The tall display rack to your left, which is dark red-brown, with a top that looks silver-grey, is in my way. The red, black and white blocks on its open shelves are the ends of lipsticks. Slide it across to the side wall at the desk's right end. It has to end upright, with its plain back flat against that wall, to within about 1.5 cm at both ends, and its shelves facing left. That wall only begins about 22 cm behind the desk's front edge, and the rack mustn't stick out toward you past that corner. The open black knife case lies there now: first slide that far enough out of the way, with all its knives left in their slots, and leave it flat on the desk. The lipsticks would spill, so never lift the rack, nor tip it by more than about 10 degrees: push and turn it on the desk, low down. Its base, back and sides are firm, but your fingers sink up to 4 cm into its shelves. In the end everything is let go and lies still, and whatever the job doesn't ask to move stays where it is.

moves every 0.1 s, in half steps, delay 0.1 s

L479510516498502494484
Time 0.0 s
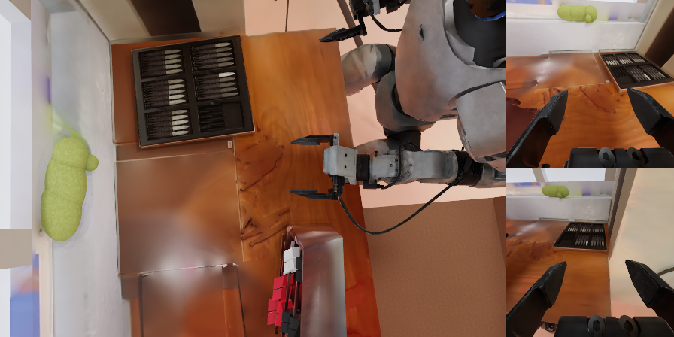C581 R531678354407530477476499597083e616646370 L520682283405529506505496600082e609666281

L455522534497502486484
L446532544494504479490
L450544546492502473483
L452548546492502473484
L456544545494502475490
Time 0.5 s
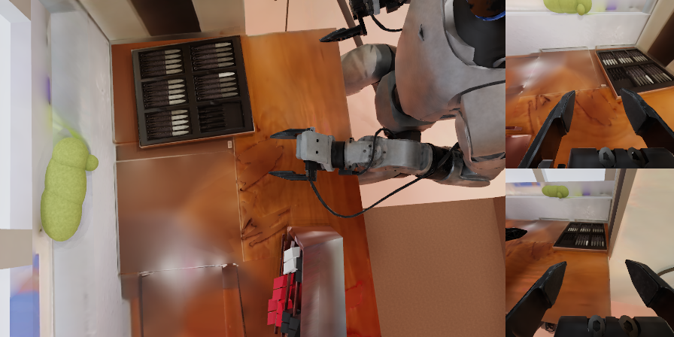C581 R531678354407530477476499597083e616646370 L509685290407537506506498600057e597673282

L458544543494494477492
L461542541496488480493
Re500500500 L476530528497490486500e460504529
Re500500500 L491518511497496492500e480502500
Re500500500 L500506506e493500485
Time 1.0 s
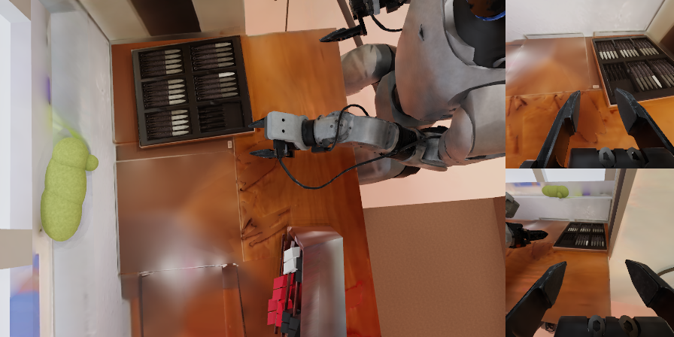C581 R531678354407530477476499597083e616646370 L501692297413549500499500600046e584676289

L486508521500498496500
L482506521
Re500500500 L487504517500500498494e481500507
Re500500500 L495502508500502500494e491500491
L487502517500498498500
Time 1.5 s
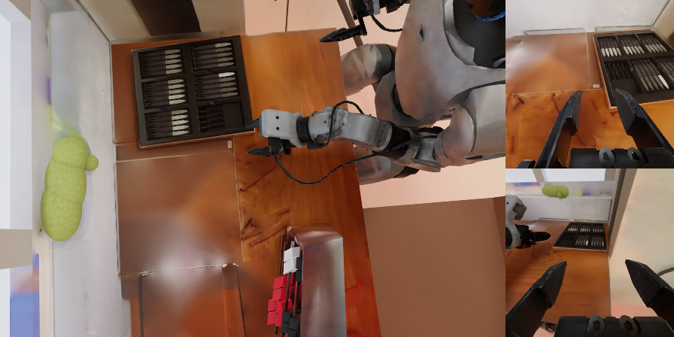C581 R531678354407530477476499597083e616646370 L499694298414551497497501600042e581676289

Re500500500 L487502517e480500502
Re500500500 L491500515e484500497
L491506515500500498500
Re500500500 L489500515e484500501
Re500500500 L491500513e486500497
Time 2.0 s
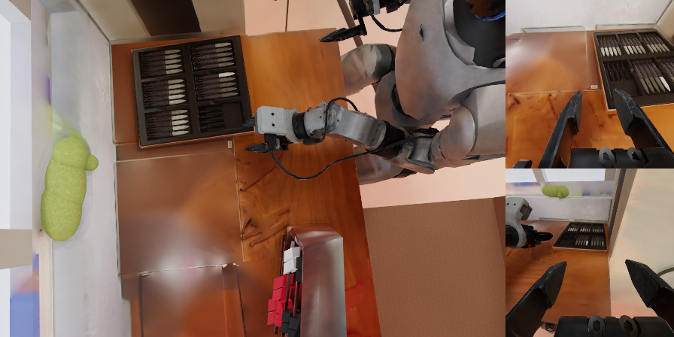C581 R531678354407530477476499597083e616646370 L498695300415553495494501600040e578676288

L489500513500500498500
Re500500500 L489498513e484498499
L487502515500498498500
Re500500500 L493502511e488498497
L489502513
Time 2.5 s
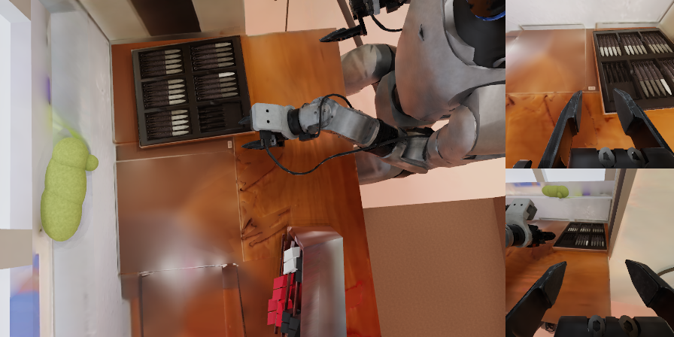C581 R531678354407530477476499597083e616646370 L496696301416554493492501600040e576676288

L487500515500500500500
Re500500500 L489498513e486498505
L489498515502498498500
Re500500500 L491498511e486498499
L489500513
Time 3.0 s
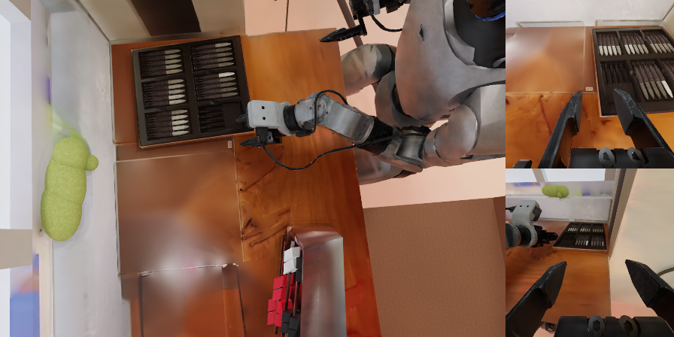C581 R531678354407530477476499597083e616646370 L495697303417556492490501600040e574675289

L487500511500500500500
L489498513
L491494511
L494492505
L494492505
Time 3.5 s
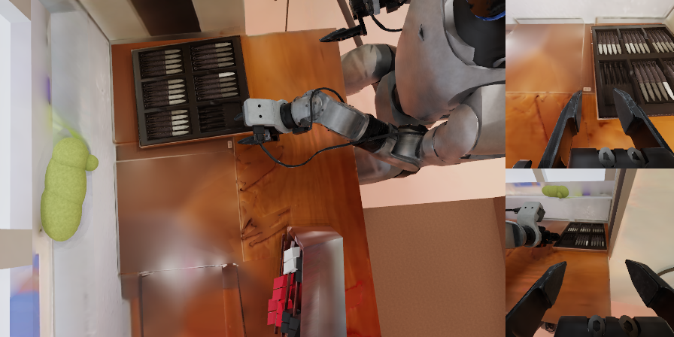C581 R531678354407530477476499597083e616646370 L494699304418557491489501599040e572675290

L495492508
L495492508
L496494506
L498496504
hold
hold
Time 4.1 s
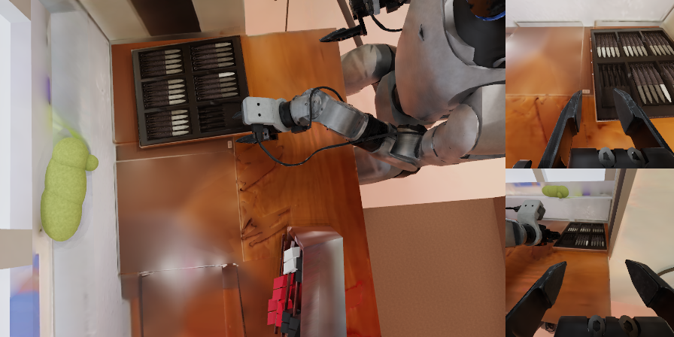C581 R531678354407530477476499597083e616646370 L493698304418556491490501599040e571675290

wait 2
Re500500500 Le498500496
L494512502500498494500
L488522499501498488500
L488530497501496486500
L493530493499496486500
L494526496501498488500
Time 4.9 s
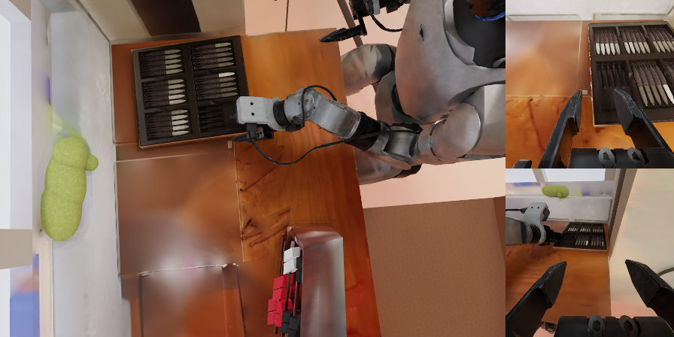C581 R531678354407530477476499597083e616646370 L491700305421560491489501599040e568674290

L494520496501498490500
L494520498501498492500
L496514498500498494500
L494512498
L492510497
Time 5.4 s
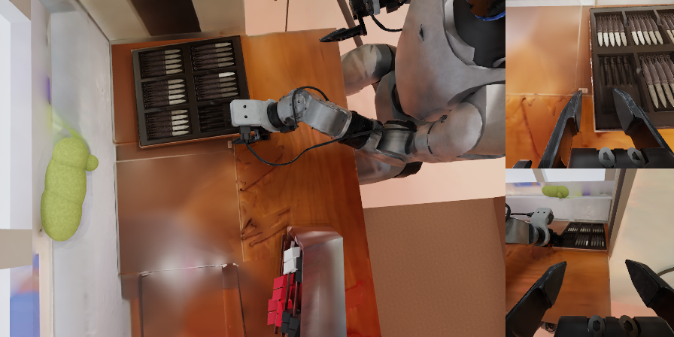C581 R531678354407530477476499597083e616646370 L491704305425565490488502599040e566674291

L494508500502500500460
L496502498502500500460
L498500496500498500473
L498500496500498500485
L498500496500498500485
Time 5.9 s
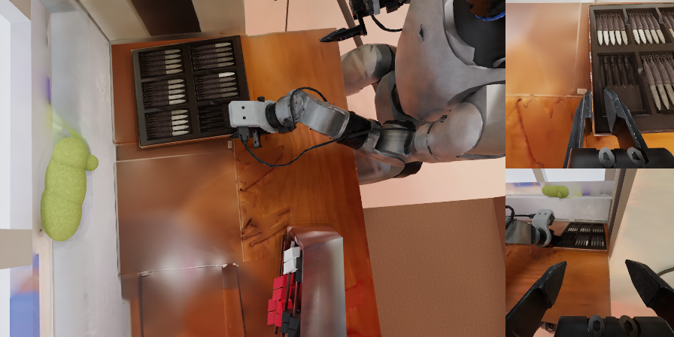C581 R531678354407530477476499597083e616646370 L490705305425566491488501599015e565673291

L498500496500500500485
L498500496
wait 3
L494500479
L489500463
L485500443
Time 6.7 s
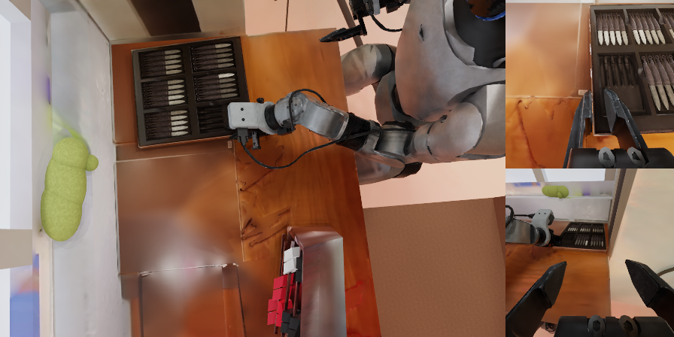C581 R531678354407530477476499597083e616646370 L489705304425566492489500599015e565673290

L483500432
L481500418498498500490
L477500410
L479500414498498500490
L482500424
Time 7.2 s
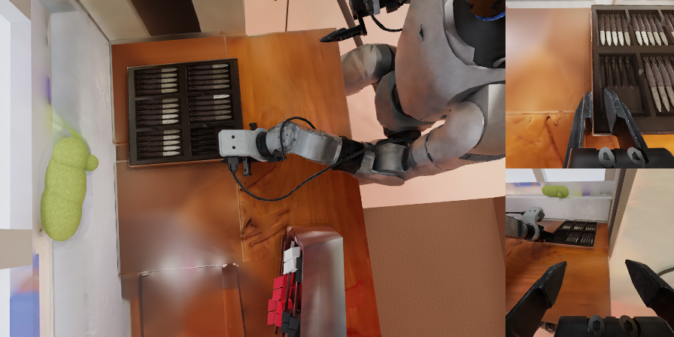C581 R531678354407530477476499597083e616646370 L485705290425566494492499600015e562672282

L485500435
L490500453
L491500457
L493500459498496500490
L494500455
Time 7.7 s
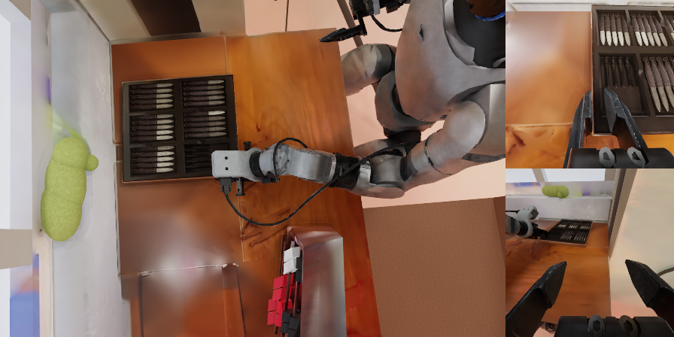C581 R531678354407530477476499597083e616646370 L482705282425566496493498600015e561670276

L493502457
L495502459496496500490
L495500459496494500490
L497500462496494500490
L497502462496494500490
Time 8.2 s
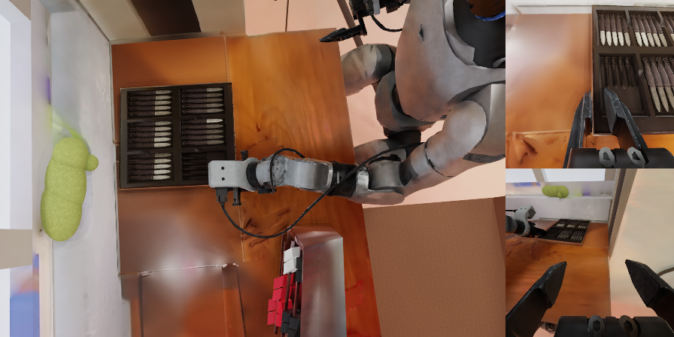C581 R531678354407530477476499597083e616646370 L481705278425566497494498600015e560669274

L499500464496494500490
L500500470496494500490
L500500474496494500490
L502500476496494500490
L502500476496492500490
L502500476496492500490
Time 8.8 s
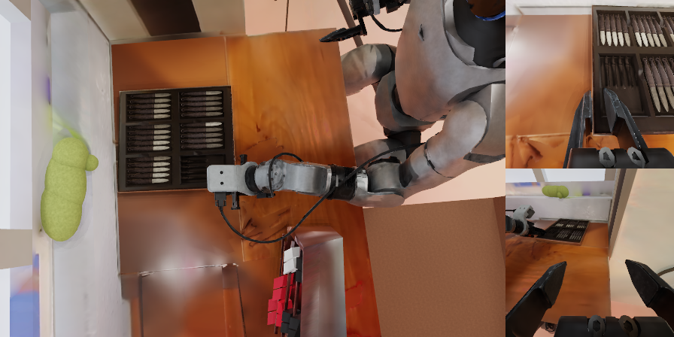C581 R531678354407530477476499597083e616646370 L480705276424565498495498600015e559668273

L502500478496494500490
L501502486
L501500490
L501502492
L501502492
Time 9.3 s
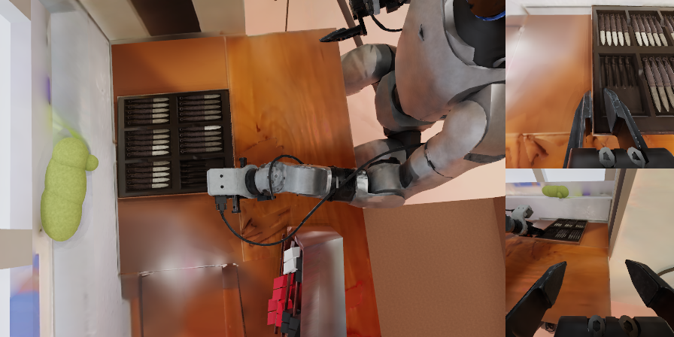C581 R531678354407530477476499597083e616646370 L480705274425566496493498600015e559668272

L500500494
L500500496
hold
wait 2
L500500498498500498519
L500500498500500498519
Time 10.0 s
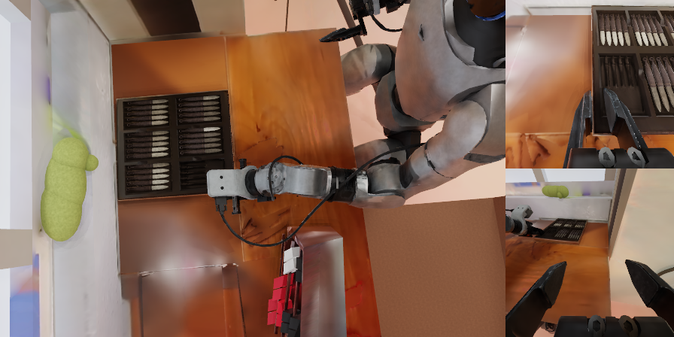C581 R531678354407530477476499597083e616646370 L480705273425565494492499600016e559668272

L500500502500500500516
L499500514
L499500516504504500500
L499500516504504500500
L499502514
L521478514
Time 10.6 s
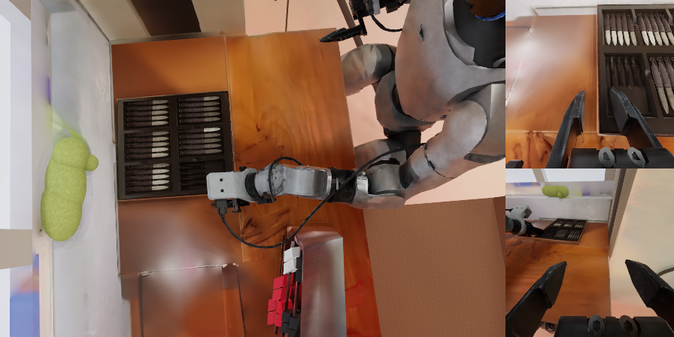C581 R531678354407530477476499597083e616646370 L481705272425566492490501600033e560669272

L541454511
L562448503502492506513
L567452489499480514513
L563464489499478516508
L561468487497478518513
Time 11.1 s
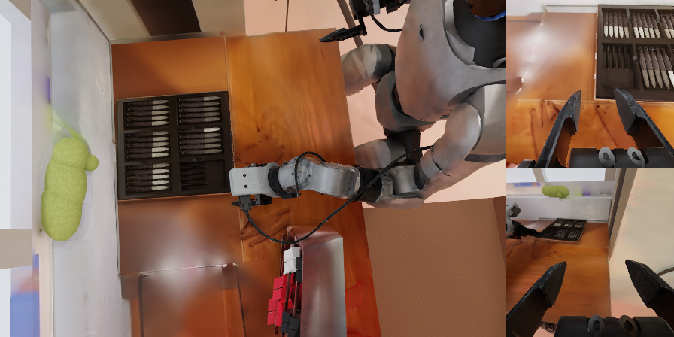C581 R531678354407530477476499597083e616646370 L493700273425565488485501599044e570672272

L565476485497478518512
L574482484497476518508
L547480486495482516500
L549482490495482514513
L561490491495478512512
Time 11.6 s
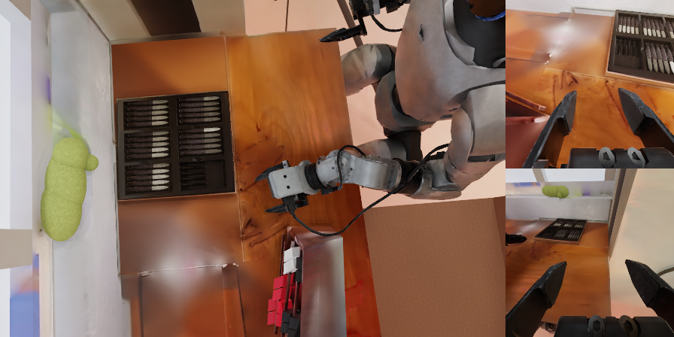C581 R531678354407530477476499597083e616646370 L507698270422558476470501596059e587674276

L575494492497474510508
L551488494497480510500
L541488495497484510513
L538494497498486506513
L540496499498486504508
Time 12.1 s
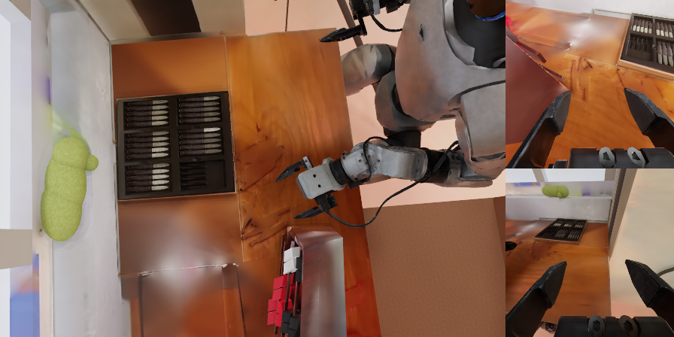C581 R531678354407530477476499597083e616646370 L520698268424554463456501590076e600672281

L532494501498488504500
L528496500498490504500
L524498500498490504500
L522498500500492502500
L522502500500492500500
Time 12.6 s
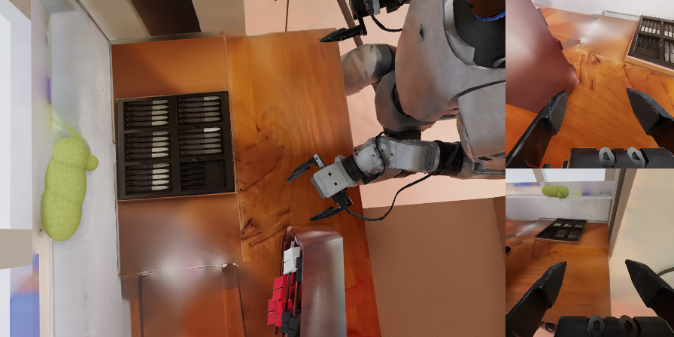C581 R531678354407530477476499597083e616646370 L526698268426552456449501586081e606669284

L524502500500494500500
L522500500498492502500
L516500501
L510500503
L510504503
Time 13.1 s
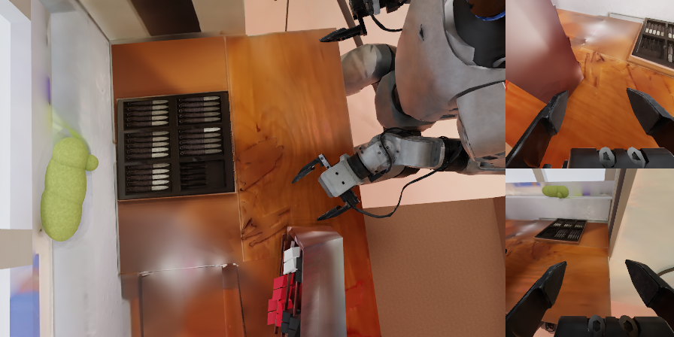C581 R531678354407530477476499597083e616646370 L529698268427550453446500584081e608668286

L510504503
L508504501
L508504501
L506502500
L504500500
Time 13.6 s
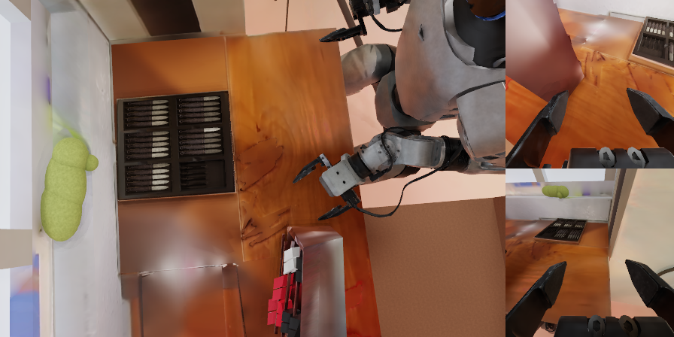C581 R531678354407530477476499597083e616646370 L529698268428551453446501584081e608668286

hold
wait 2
L497500482500494500500
L493500465500488500500
L498502456502486500500
L506506456502488498500
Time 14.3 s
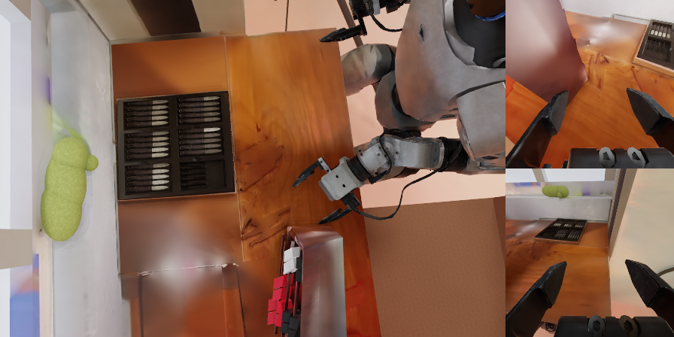C581 R531678354407530477476499597083e616646370 L529697265429550450442501582081e608668286

L518508453502486496500
L526506446500482498500
L533502436498478498500
L533500435498478498500
L529502434500478498500
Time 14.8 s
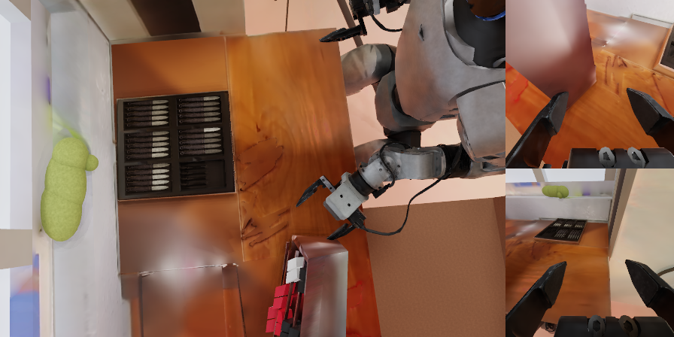C581 R531678354407530477476499597083e616646370 L532698256435551443434500575080e608668286

L528502432498478498500
L523502434498480498500
L521502440498482498500
L518502449498484498500
L523500466498484498500
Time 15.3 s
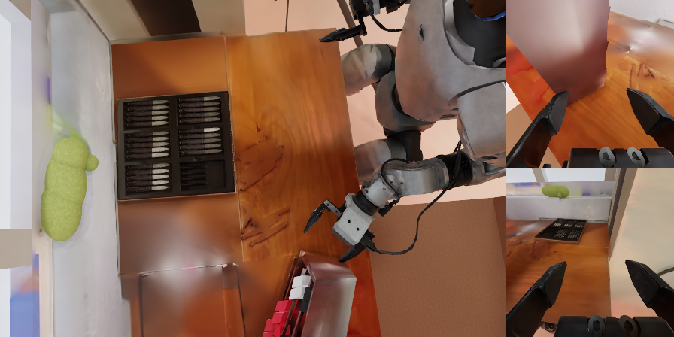C581 R531678354407530477476499597083e616646370 L537698245443551436425500566080e608668285

L526500478498484498500
L527498486498484500500
L521494492498486502500
L519492491498488502500
L516492495498490500500
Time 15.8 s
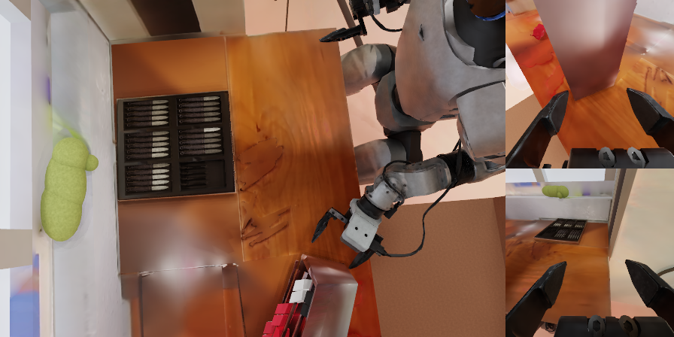C581 R531678354407530477476499597083e616646370 L541698242451552430418500558081e608668287

L518494495498490500500
L512496495498494500500
L506498495
L502496494
L500496496
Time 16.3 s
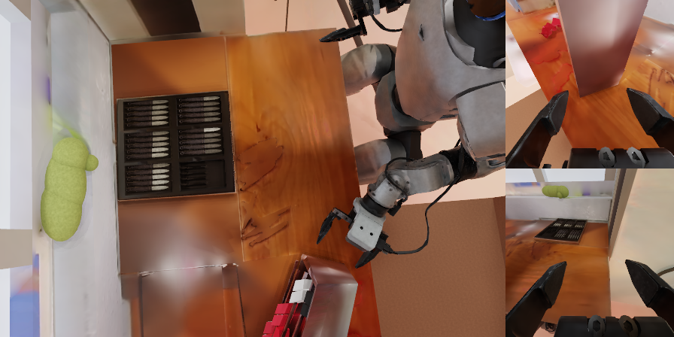C581 R531678354407530477476499597083e616646370 L544698242454551427416501554081e609667288

L500496496
L502498496
L500500496
L500500496
hold
hold
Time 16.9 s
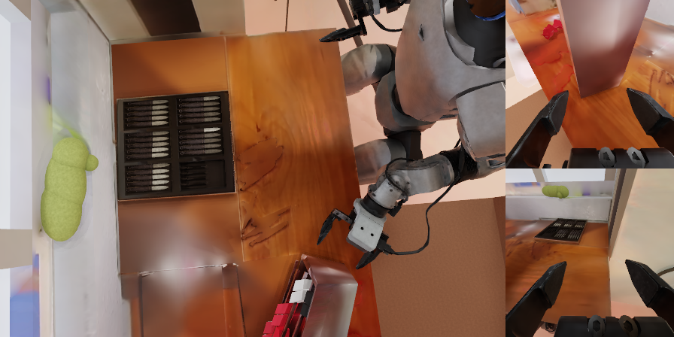C581 R531678354407530477476499597083e616646370 L544697241454551427415501553081e609668288

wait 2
L492500499502492500500
L482500497502484500500
L481502492502478500500
L487506487500478496500
L493506485500482496500
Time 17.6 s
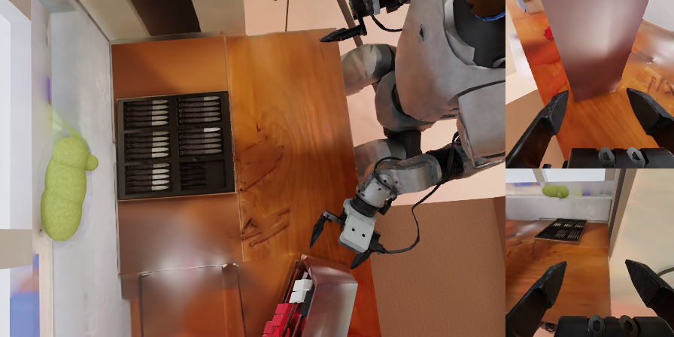C581 R531678354407530477476499597083e616646370 L540697240460551424411499546081e603671288

L493504485500488496500
L493504487500492498500
L489504491500494498500
L491504489502492500500
L493502487502490500500
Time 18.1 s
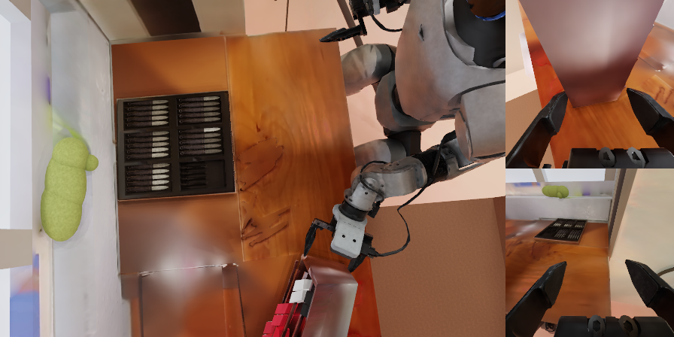C581 R531678354407530477476499597083e616646370 L538697237467551420408501539081e597673288

L495502484502488500500
L495502484502486500500
L497504488502490500500
L499504488502492500500
L497504488502494500500
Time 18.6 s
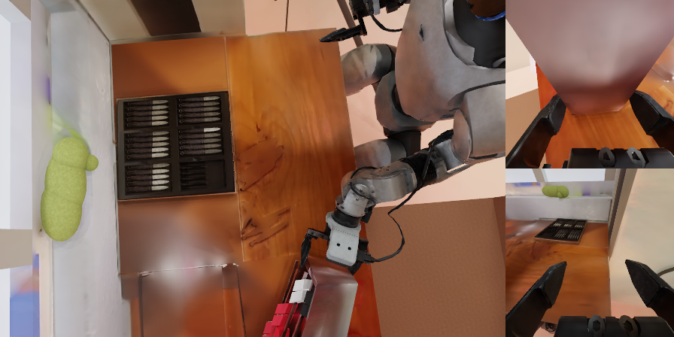C581 R531678354407530477476499597083e616646370 L537697233474550418405501531081e592675287

L495500486502492500500
L495500490
L497502494
L496502496
L496500498500500502460
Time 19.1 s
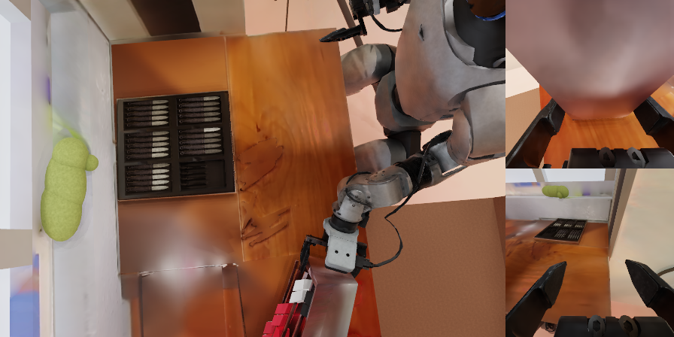C581 R531678354407530477476499597083e616646370 L537697231478551417404502527081e590675286

L496500500500500502460
L500500500500500500460
L500500500500500500460
L498500500500500500460
hold
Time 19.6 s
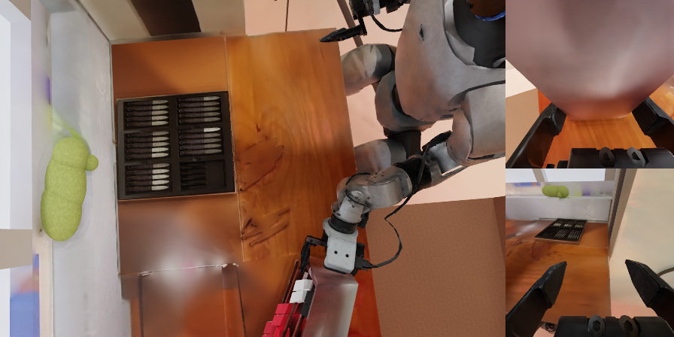C581 R531678354407530477476499597083e616646370 L537697230477551417404501527076e591675286

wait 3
L498500502500510500490
L496500504500520500490
L493500507500534500490
L489500513502544500490
L485500517502550502490
L482500521504552502490
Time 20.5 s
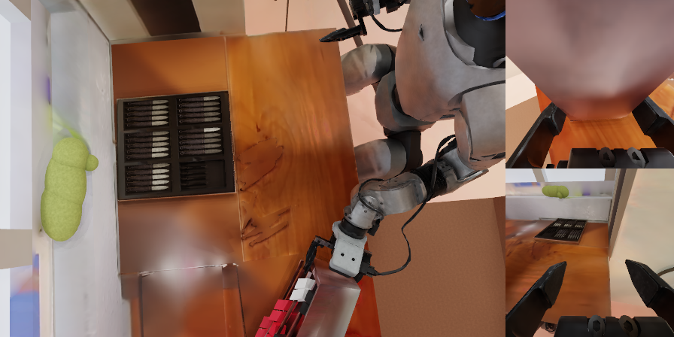C581 R531678354407530477476499597083e616646370 L538697229464550421410503543076e597673282

L480500522506552504490
L482502523506552502490
L484502523506552502490
L486502523506552502490
L490500521506550502490
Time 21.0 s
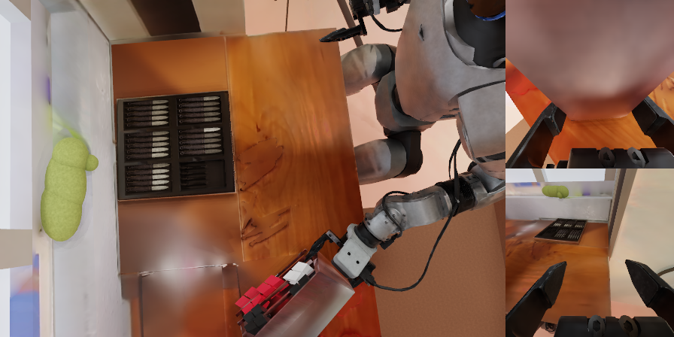C581 R531678354407530477476499597083e616646370 L536697232438551440431503573076e607667275

L492500519504548502490
L497500518504548502490
L499500518504548502490
L500500520504550502490
L502500520504550500490
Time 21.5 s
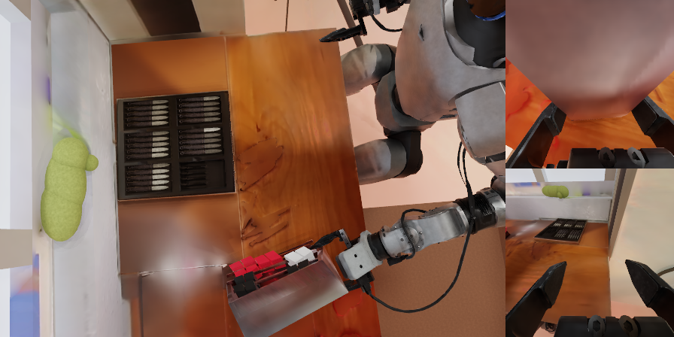C581 R531678354407530477476499597083e616646370 L535697235421551465461502592076e612660268

L504500520504550500490
L506500521504550500490
L508498521502548500490
L510498523502548500490
L512500525502550500490
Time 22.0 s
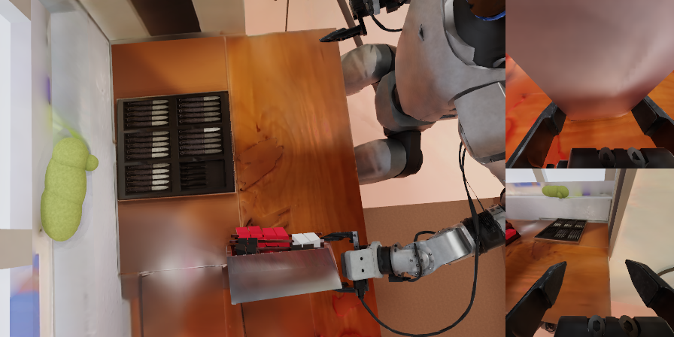C581 R531678354407530477476499597083e616646370 L535697239414551496495500600076e612655262

L512498525502550500490
R499508492500484500500 L514498527502550500490
R497518484502470498500e476510546 L516498529502548500490
R495526482502460496500 L516498531500548500490
R497528482502460496500 L515498533500550498490
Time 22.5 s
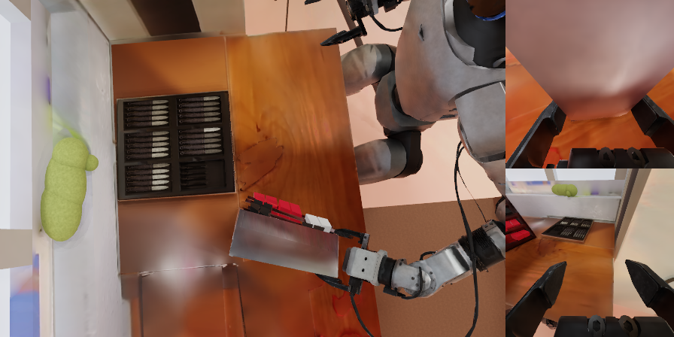C581 R531679352411530466464498593083e614647374 L536697244418550526530500595076e608654258

R497528484502460496500 L515498537500550498490
R497528486502460496500 L517498538502550498490
R497528486502460496500 L515498541502550500490
R497526486502460496500 L514498545502550500490
R497526486502460496500 L512500553500550498490
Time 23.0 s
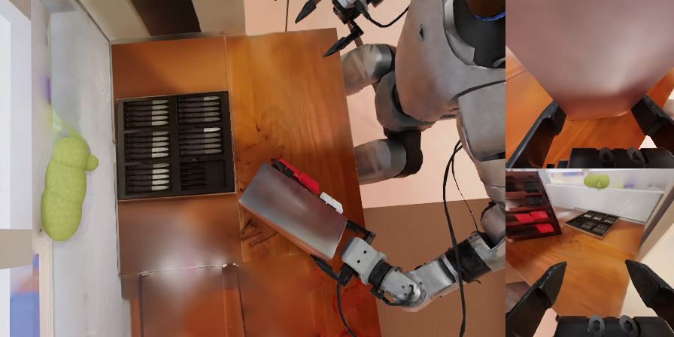C581 R530685347427533440436498577083e605651384 L537697252432550553562500579076e602655254

R495526488502460496500 L509498557500550498490
R495528488502460496500 L503498564500550498490
R497530486502458496500 L496498568502550500490
R499528486502460494500 L490498571502548498490
R499528488502460494500 L488498573502546498490
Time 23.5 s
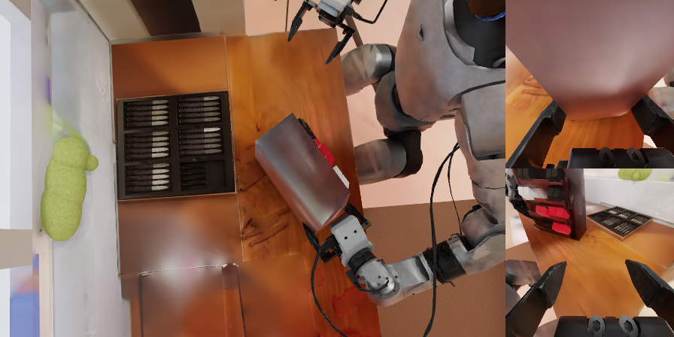C581 R530690342451535420414499551083e593655389 L535697265455550574585500552076e594656252

R497528488502460496500 L486498573500544498490
R495528488502460496500 L482498573500542498490e447502492
R496518496502474496500 L490498549502528500490e463496491
R498518498502478496500 L490498543504524498490
R494514498502478498500 L488496543504522500490
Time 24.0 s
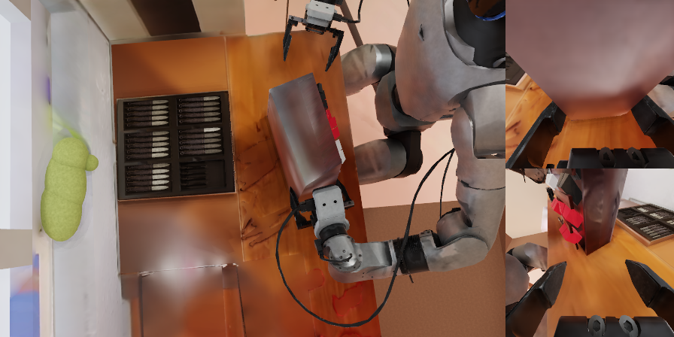C581 R530695338477537410403501525083e581659390 L531698279478552583597500526076e584658250

R490514495502476500500 L484498545504524498490
R492510499502486500500 L492498529502516498490
R494504503 L494498524502512498490e474496498
R492498505 L492496519502512498490e476492496
R490496505 L492498523504512498490
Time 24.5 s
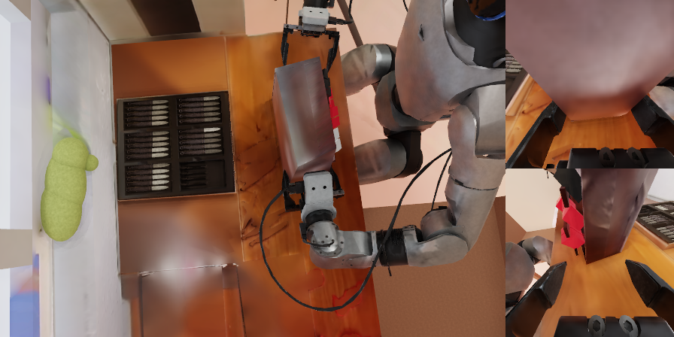C581 R530698336489537408401502513083e575661389 L529698286490552585599500512076e578659251

R490496505 L494498524506510498490
R490496505 L494498520504508498490
R490496505 L494496520502508498490
R492498505 L493496517502510498490
R496498504 L495496516502508498490e478492498
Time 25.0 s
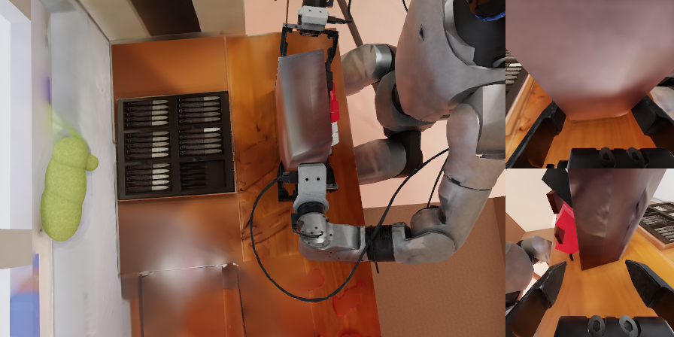C581 R530698337489537408401502513083e575661389 L527698290496551586600499505076e573658252

L497496512504506500490e484492497
L500496506
L500496504
L500496504
L500496504
